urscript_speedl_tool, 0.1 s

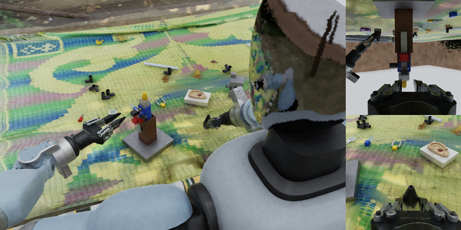R 131 831 897, -42 70 57, 83 5 55, 31. L -169 692 778, 71 0 71, -71 -2 70, 24. Camera 883, 0 66 75, 100 0 0

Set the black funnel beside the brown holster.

speedl(in_tool([0.017, -0.138, 0.025, 0.03, 0.03, -0.15]), a=5) # right
rq_move(255) # right
speedl(in_tool([-0.026, 0.016, -0.043, 0.00, 0.00, 0.00]), a=5) # left
rq_move(195) # left
